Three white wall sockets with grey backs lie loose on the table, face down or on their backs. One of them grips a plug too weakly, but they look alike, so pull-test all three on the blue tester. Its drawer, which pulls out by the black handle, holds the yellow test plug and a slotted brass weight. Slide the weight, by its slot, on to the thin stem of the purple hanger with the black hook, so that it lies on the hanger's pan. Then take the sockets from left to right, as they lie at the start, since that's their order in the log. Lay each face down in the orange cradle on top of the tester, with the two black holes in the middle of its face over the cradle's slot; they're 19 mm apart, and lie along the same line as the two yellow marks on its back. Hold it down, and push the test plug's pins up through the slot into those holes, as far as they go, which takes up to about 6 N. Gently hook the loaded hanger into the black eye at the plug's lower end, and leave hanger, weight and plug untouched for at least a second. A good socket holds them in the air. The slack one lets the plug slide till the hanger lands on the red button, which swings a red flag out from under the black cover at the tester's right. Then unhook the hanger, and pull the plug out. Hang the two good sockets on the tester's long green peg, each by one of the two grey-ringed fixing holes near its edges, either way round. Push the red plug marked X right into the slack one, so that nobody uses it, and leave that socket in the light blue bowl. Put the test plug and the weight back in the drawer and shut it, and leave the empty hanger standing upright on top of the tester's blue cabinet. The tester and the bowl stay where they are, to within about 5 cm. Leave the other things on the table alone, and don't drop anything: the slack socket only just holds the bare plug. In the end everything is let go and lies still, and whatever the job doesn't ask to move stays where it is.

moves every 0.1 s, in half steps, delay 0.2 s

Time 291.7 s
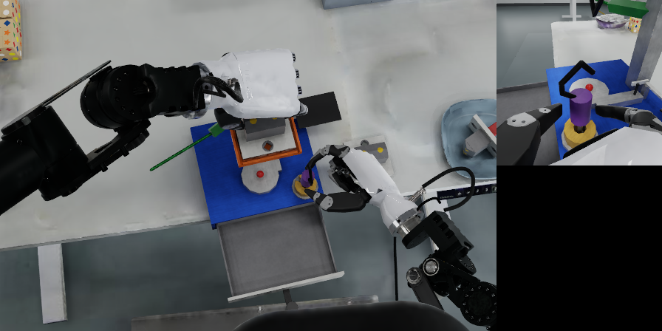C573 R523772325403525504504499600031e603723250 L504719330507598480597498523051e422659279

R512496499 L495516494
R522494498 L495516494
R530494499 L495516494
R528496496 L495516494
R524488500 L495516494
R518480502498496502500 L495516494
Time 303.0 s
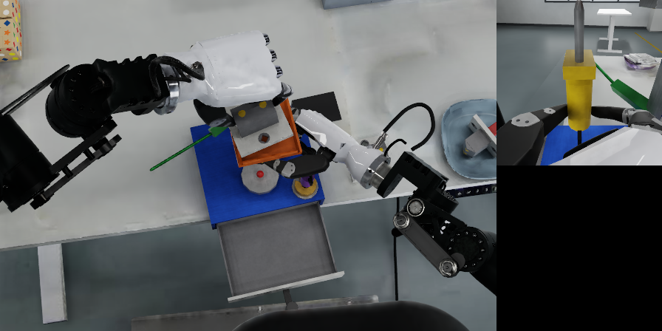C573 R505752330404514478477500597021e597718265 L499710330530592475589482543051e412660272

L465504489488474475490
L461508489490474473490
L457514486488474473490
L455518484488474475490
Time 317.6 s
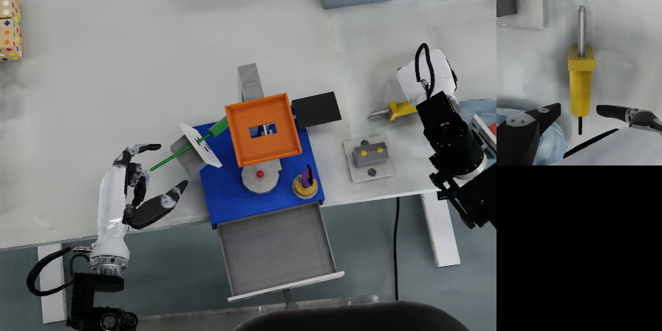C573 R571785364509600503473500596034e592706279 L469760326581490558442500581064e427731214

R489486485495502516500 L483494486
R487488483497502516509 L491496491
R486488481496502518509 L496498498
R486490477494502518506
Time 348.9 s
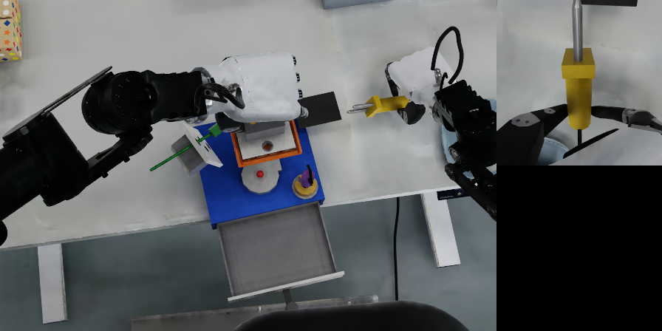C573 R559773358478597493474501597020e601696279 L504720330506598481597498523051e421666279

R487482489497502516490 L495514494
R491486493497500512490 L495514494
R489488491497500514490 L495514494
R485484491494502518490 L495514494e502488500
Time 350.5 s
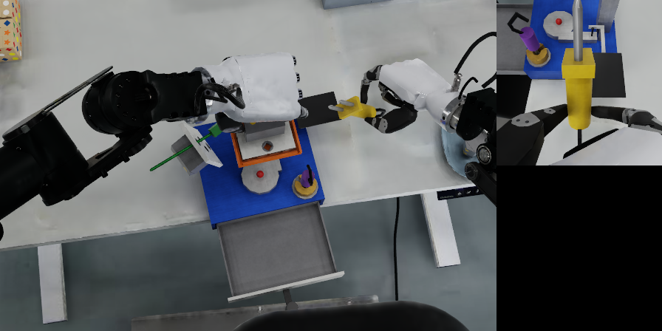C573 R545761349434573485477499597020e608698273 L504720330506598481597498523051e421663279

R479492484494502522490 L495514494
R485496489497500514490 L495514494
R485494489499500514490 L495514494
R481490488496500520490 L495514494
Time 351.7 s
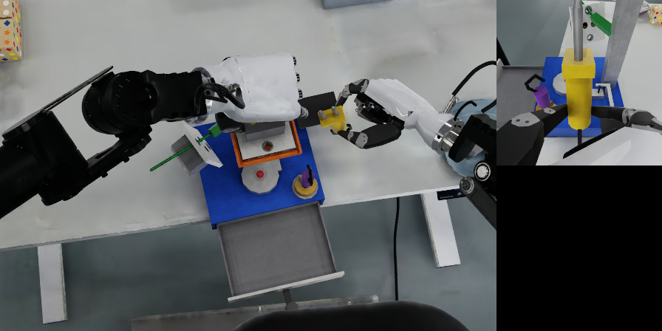C573 R533756342411542480478499598020e608705269 L504720330506598481597498523051e421662279

R481494486497500514490 L495514494
R483494488497500512490 L495514494
R485492491497500512490 L495514494
R487492491497500510490 L495514494
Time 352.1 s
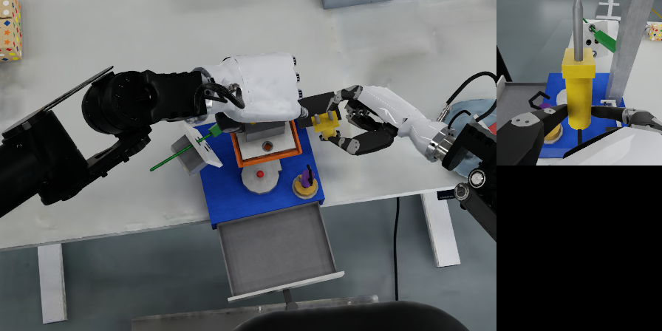C573 R529754339408533479478499598020e607707267 L504720330507598481597498523051e422660279

R493496493499500506490 L495514494
R493496493499500506490 L495514494
R490496495499500508490 L495514494
R489496493499500508490 L495514494
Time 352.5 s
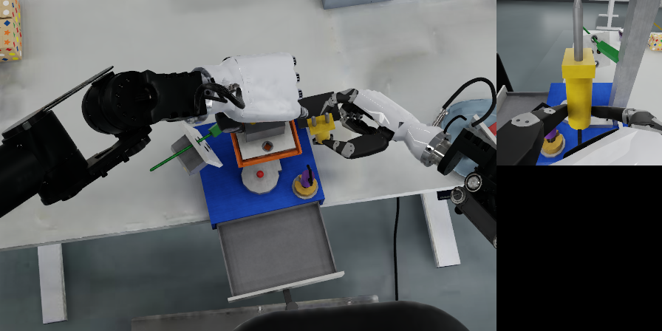C573 R527753338406528479478500598020e606709267 L504720330507598481597498523051e422660279

R492496495497500506490 L495514494
R492494495497500506490 L495514494
R492494495 L495514494
R493496493499498506490 L495514494
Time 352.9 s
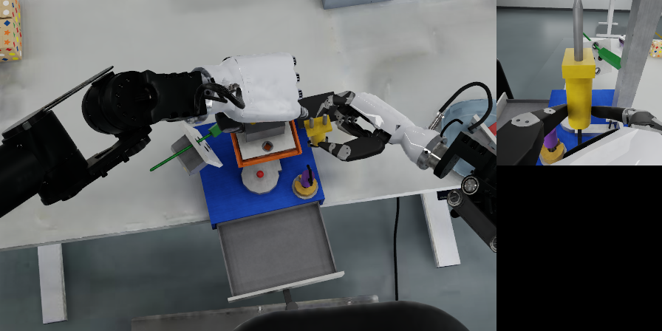C573 R525752337405523478478500598020e606710266 L504720330506598481597498523051e422660279

R492496495499500506490 L495514494
R492498495499500506490 L495514494e504490500
R492496495 L495514494e504490500
R494496495497500506490 L495514494
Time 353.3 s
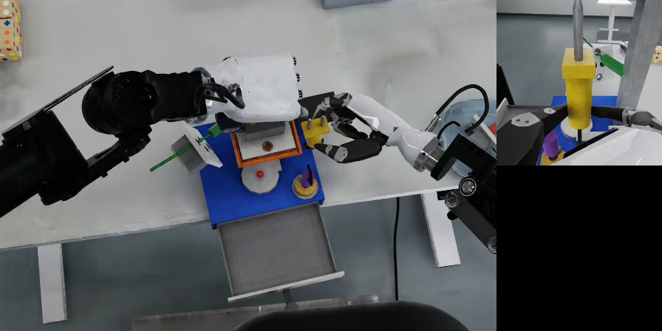C573 R523752335404519477477500597020e605711266 L504720330507598481597498523051e422660279

R494494497497500506490 L495514494
R492496495499500506490 L495514494
R492496495 L495514494
R496500498 L495514494
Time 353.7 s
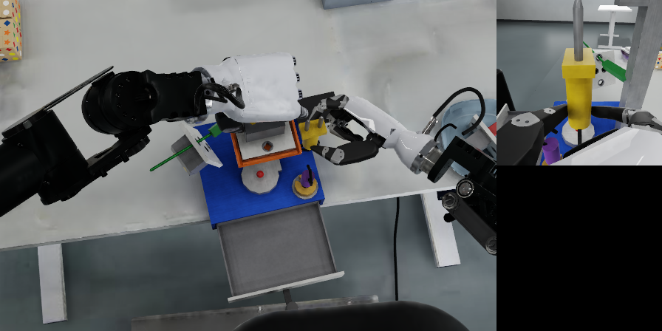C573 R522751334404516477477500597020e605711266 L504720330507598481597498523051e422659278

L495514494
L495514494
L495514494
L495514494
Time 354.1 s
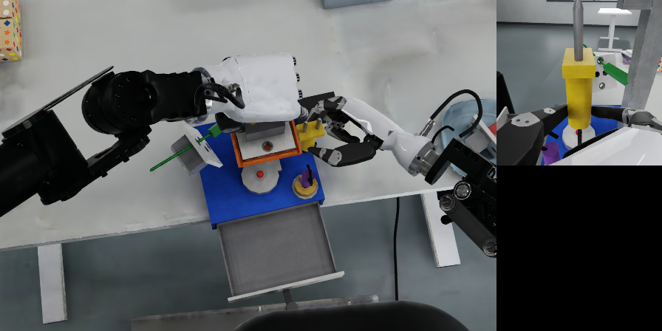C573 R522751334404514477477500597020e604712266 L504720330507598481597498523051e422659278

L495514494
L495514494
L495514494
L495514494
L495514494
L495514494
L495514494
L495514494
R490504499 L495514494
R478510498498500500490 L495514494
R472514498 L495514494
R470512497 L495514494
R472510498498500500490 L495514494
R474508498 L495514494
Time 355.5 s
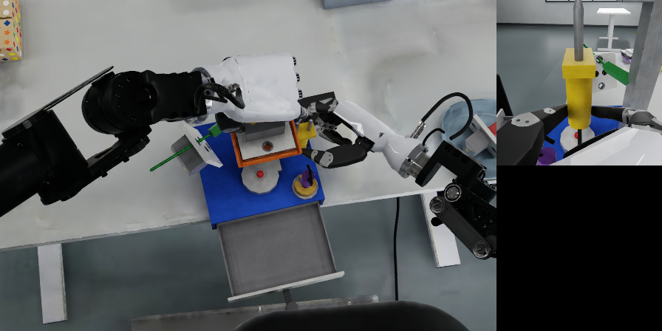C573 R517753334404514478477501597020e602714266 L504720330507598481597498523051e422659278

R482506498 L495514494
R484500497 L495514494
R482496494 L495514494
R481494492 L495514494
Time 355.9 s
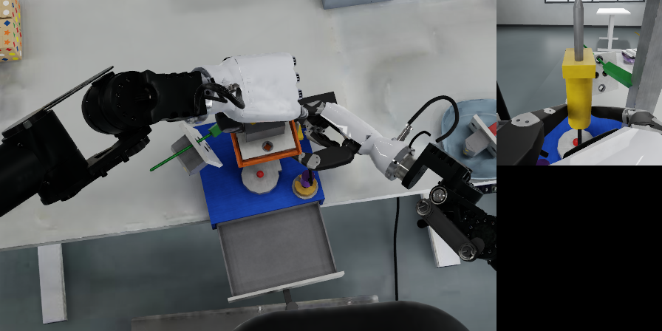C573 R514754333404514478478502597020e600715267 L504720330507598481597498523051e422659278

R483496492 L495514494
R485498493 L495514494
R485498493 L495514494
R487498493 L495514494
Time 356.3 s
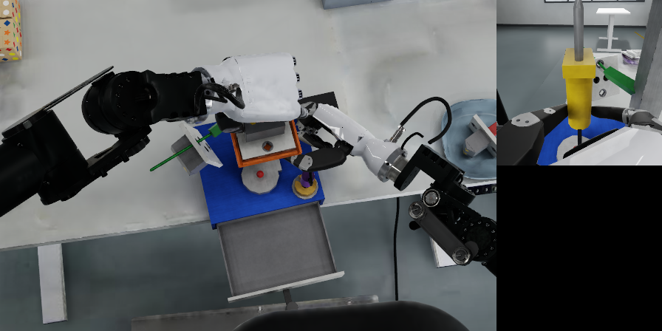C573 R511753332404514478478501597020e599715267 L504720330507598481597498523051e422659278

R489500493 L495514494
R489500493 L495514494
R489500493 L495514494
R491498493 L495514494
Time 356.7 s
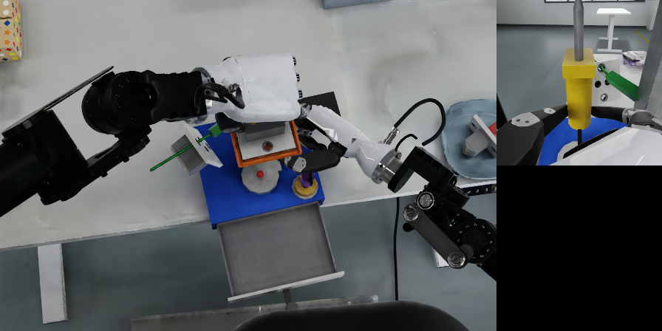C573 R509753332404514478478501597020e599716267 L504720330507598481597498523051e422659278

R491500493 L495514494
R491500493 L495514494
R491500493 L495514494
R491500493500502500490 L495514494
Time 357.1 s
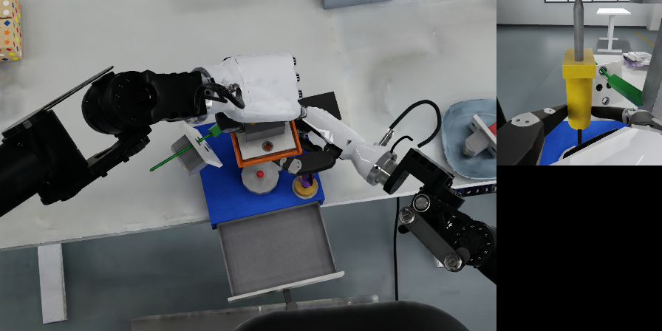C573 R507752331404514478478501597020e598716267 L504720330507598481597498523051e422659278

R489500493 L495514494
R489500493 L495514494
R490500495 L495514494
R494500495 L495514494
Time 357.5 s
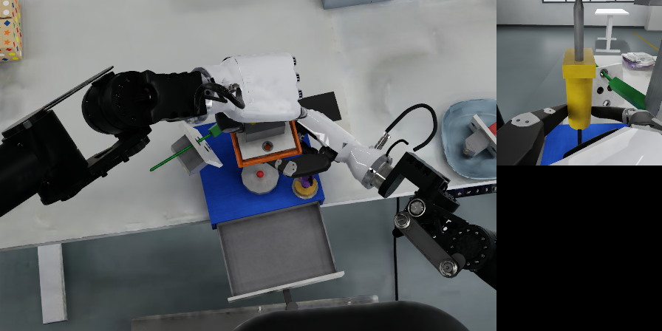C573 R505752330403514479479501598020e598717266 L504720330507598481597498523051e422659278

R496500496 L495514494
L495514494
L495514494
L495514494
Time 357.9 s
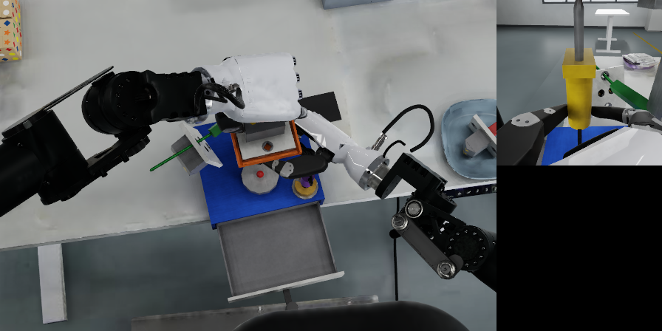C573 R504752329403514479478501598020e598716266 L504720330507598481597498523051e422659279

L495514494
L495514494
L495514494
L495514494
L495514494
L495514494
L495514494
L495514494
R502496502 L495514494
R504490504 L495514494
R502484504 L495514494
R500478504 L495514494
R498474504 L495514494
R499472506 L495514494
R500470504 L495514494
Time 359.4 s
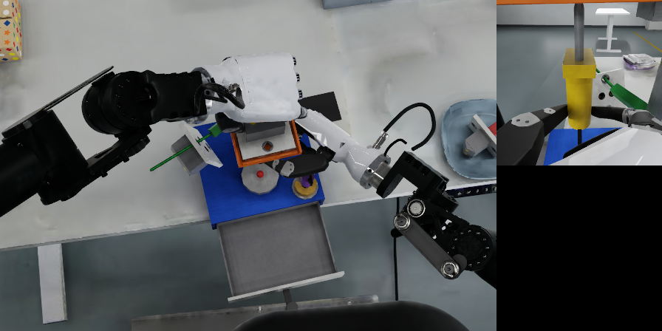C573 R504749330403514479479502598020e599716266 L504720330507598481597498523051e422659279

R500464504 L495514494
R499466506 L495514494
R499466506 L495514494
R500466504 L495514494
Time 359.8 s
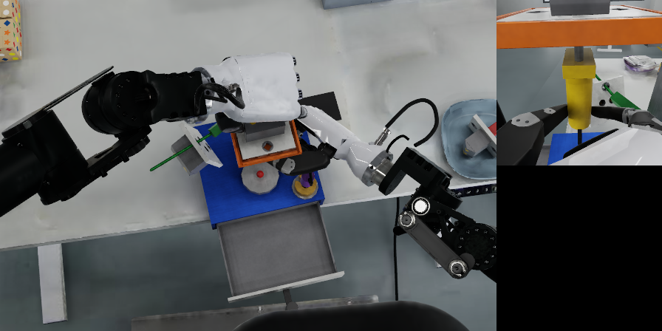C573 R505745329404515478478503598020e601714267 L504720330507598481597498523051e422659279

R500470504 L495514494
R500482504 L495514494
R498486504 L495514494
R498488504 L495514494
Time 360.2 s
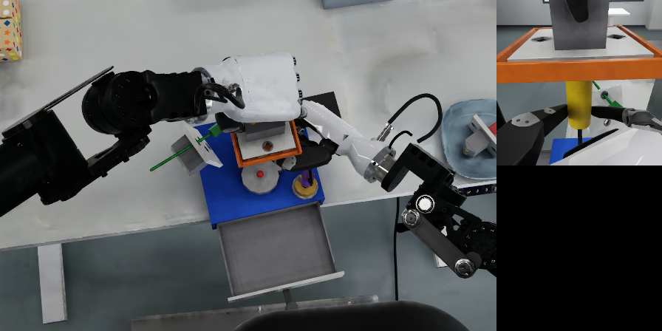C573 R505742329403515478479502598020e602713267 L504720330507598481597498523051e422659279

R498488504 L495514494
R498490504 L495514494
R498490504 L495514494
R500492504 L495514494
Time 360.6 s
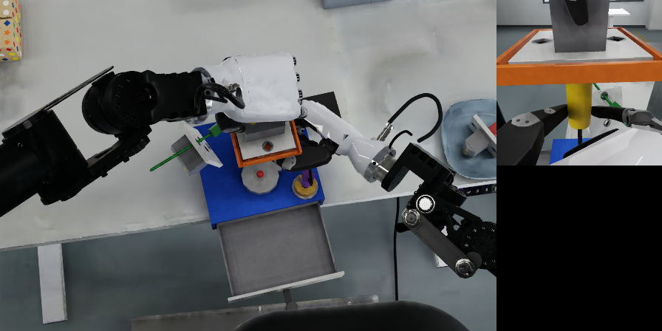C573 R505741329403515478478502598020e602713267 L504720330507598481597498523051e422659279

R500492504 L495514494
R500492504 L495514494
R500494504 L495514494
R500494504 L495514494
R500494504 L495514494
R500494502 L495514494
R500494502 L495514494
R500494502 L495514494
R500494502 L495514494
R500494502 L495514494
R500494502 L495514494
R500494502 L495514494
R500496502 L495514494
R500496502 L495514494
R500496502 L495514494
R500496502502500500523 L495514494
R500496502502500500523 L495514494
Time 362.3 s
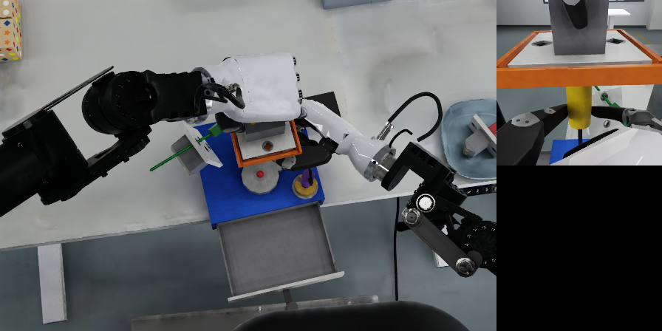C573 R505741330404515478478502598020e602712267 L504720330507598481597498523051e422659279

R498498500502500500514 L495514494
R501534486495498492500 L495514494
R503526492495500494500 L495514494
R503516494 L495514494
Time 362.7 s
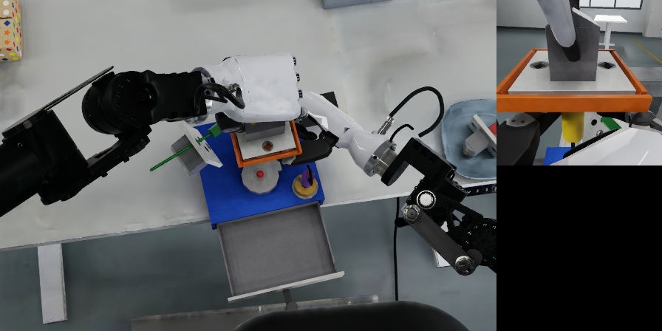C573 R504738331403513479479499598033e602712267 L504720330507598481597498523051e422659279

R501510494 L495514494
R512510499 L495514494
R524510504 L495514494
R530510507 L495514494
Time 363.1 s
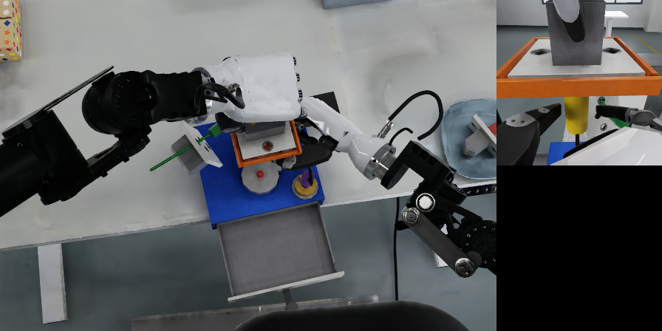C573 R505740330403514479479501598033e602712267 L504720330507598481597498523051e422659279

R530506507 L495514494
R528510504500502498500 L495514494
R528514502 L495514494
R528516500500502496500 L495514494
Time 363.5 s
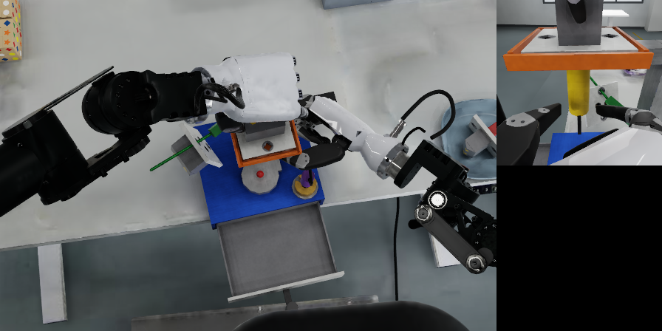C573 R510742331403515479479501598033e605711266 L504720330507598481597498523051e422659279

R528518498501504494500 L495514494
R526518498500504496500 L495514494
R526518498500504496500 L495514494
R518512500 L495514494
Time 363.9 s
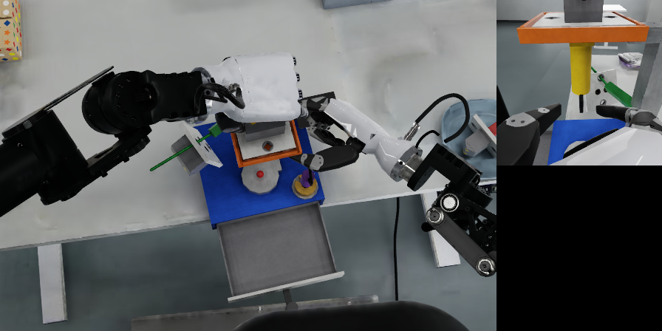C573 R515744331403517481481501598033e607711264 L504720330507598481597498523051e422659279

R518512496 L495514494
R521512492502502498500 L495514494
R527518492500506496500 L495514494
R525516492 L495514494
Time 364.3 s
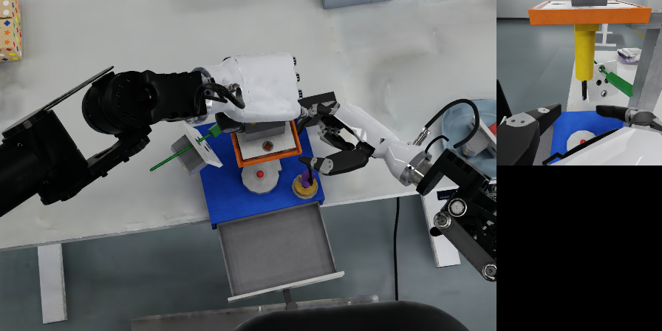C573 R519747330403519482482501598033e609711262 L504720330507598481597498523051e422659279

R525518492500504498500 L495514494
R527518492500506498500 L495514494
R527516490 L495514494
R521518490500504498500 L495514494
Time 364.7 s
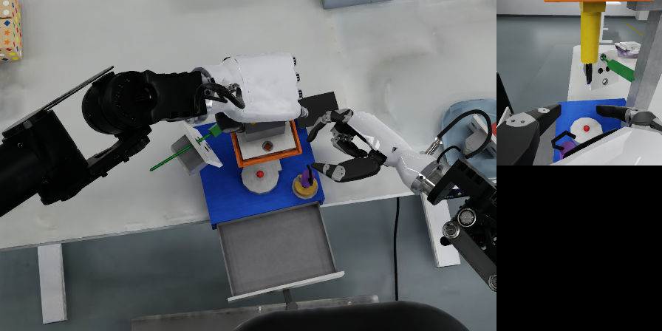C573 R524750329403520486485500599033e611711259 L504720330507598481597498523051e422659279

R519522492502506498500 L495514494
R517524491500506498500 L495514494
R519526492498508498500 L495514494
R519524492500508498500 L495514494
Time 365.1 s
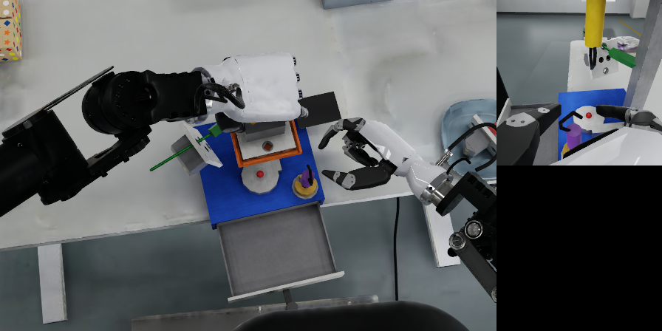C573 R528754327403521489489500599033e613711256 L504720330507598481597498523051e422659279

R515524489500506498500 L495514494
R513522491 L495514494
R508514495500504500500 L495514494
R502514498 L495514494
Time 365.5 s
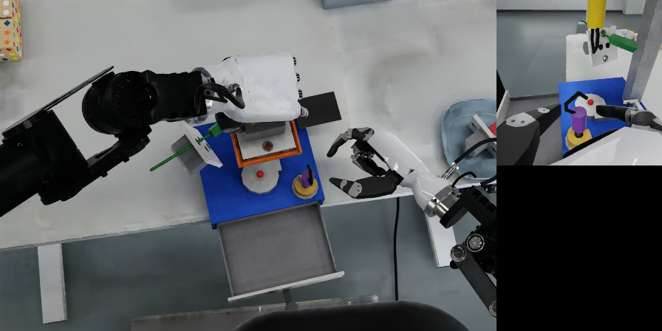C573 R532759326403523493493500600033e613712254 L504720330507598481597498523051e422659279

R496518498500504500500 L495514494
R496518498500506498500 L495514494
R496518498 L495514494
R494514497498504500500 L495514494
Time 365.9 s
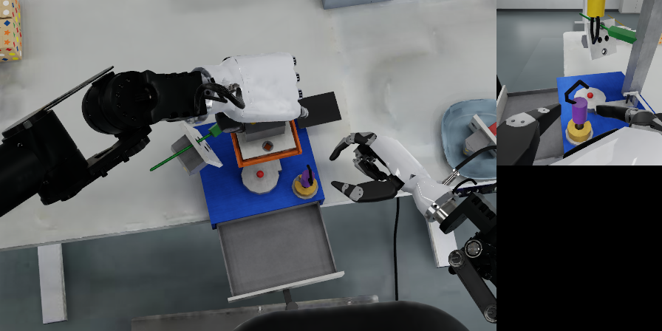C573 R532762325403523497497500600033e612714253 L504720330507598481597498523051e422659279

R496514498 L495514494
R496512498 L495514494
R496512500500502500500 L495514494
R496510500 L495514494
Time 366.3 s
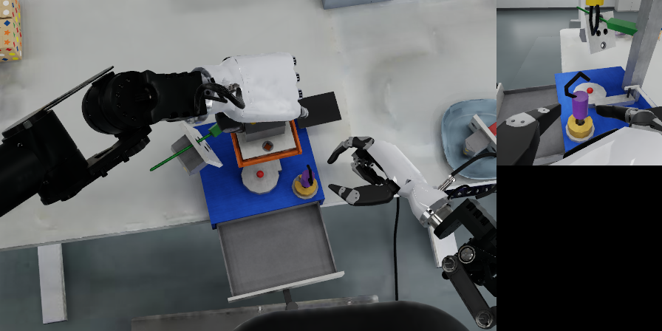C573 R531765325403524498498500600033e611715252 L504720330507598481597498523051e422659279

R496510498500504500500 L495514494
R498508500 L495514494
R496510498 L495514494
R498510498 L495514494
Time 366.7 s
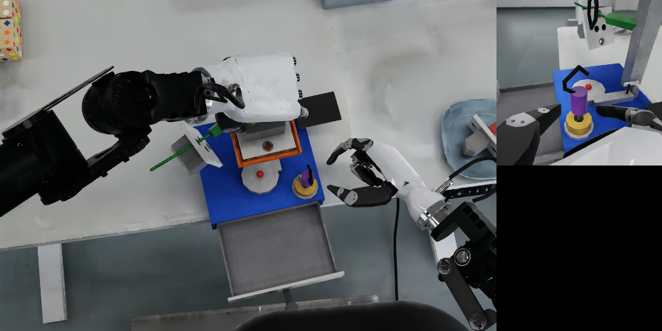C573 R531766325403524500500500600033e610717252 L504720330507598481597498523051e422659279

R496510498500502500500 L495514494
R496510500500504500500 L495514494
R496510500 L495514494
R498510498500502498500 L495514494
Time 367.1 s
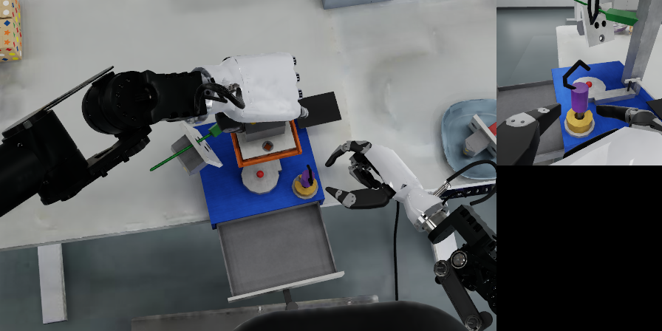C573 R531768325403524501501500600033e609718252 L504720330507598481597498523051e422659279

R498508498 L495514494
R498504500 L495514494
L495514494
L495514494
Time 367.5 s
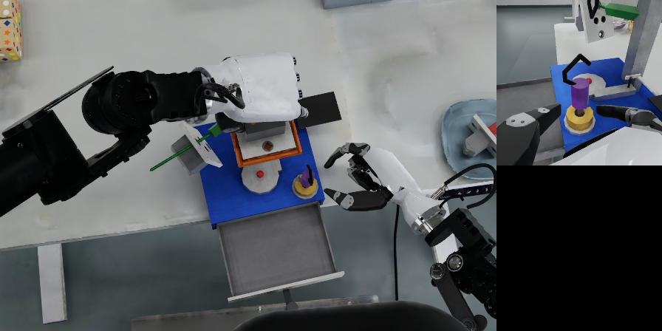C573 R530770325403525502502500600033e608719251 L504720330507598481597498523051e422659279

L495514494
L495514494
L495514494
L495514494
L495514494
L495514494
L495514494
L495514494
L495514494
L495514494
R488504501500502500500 L495514494
R476506500 L495514494
R474504500500502502500 L495514494
R476502502 L495514494
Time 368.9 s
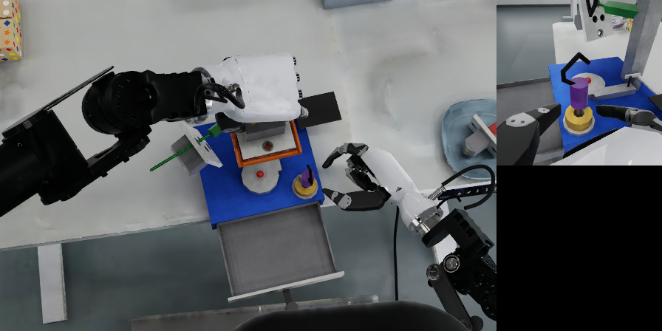C573 R529770325403525503503500600033e607719252 L504720330507598481597498523051e422659279

R474506502500502500500 L495514494
R474504502 L495514494
R486500503 L495514494
R496500502 L495514494
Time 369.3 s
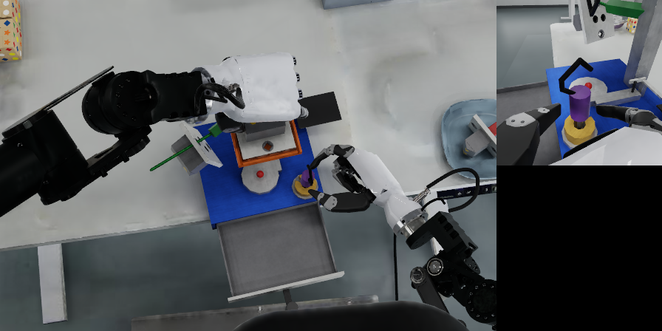C573 R524771325403525505505500600033e604721252 L504720330507598481597498523051e422659279

R500500502500502500470 L495514494
R500500502500502500470 L495514494
R500500500500500500490 L495514494
R500498498500500500492 L495514494
